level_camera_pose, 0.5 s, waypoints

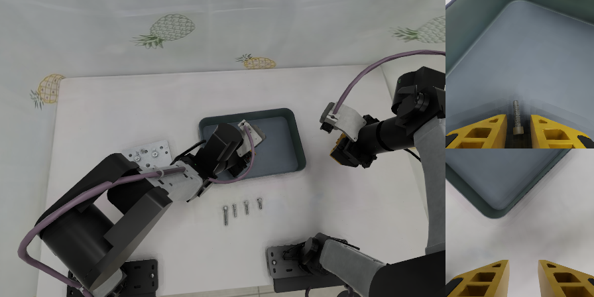R 285 557 186, -22 97 14, 57 1 82, 21. L 95 688 228, 60 65 47, 61 0 -79, 17. Camera 702, 4 95 31, 100 -4 0
R571639296478597514557501582021 L524672307560565547561500421017

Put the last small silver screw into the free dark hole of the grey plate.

R571639296478596514557501582021 L524672307560565547561500421000
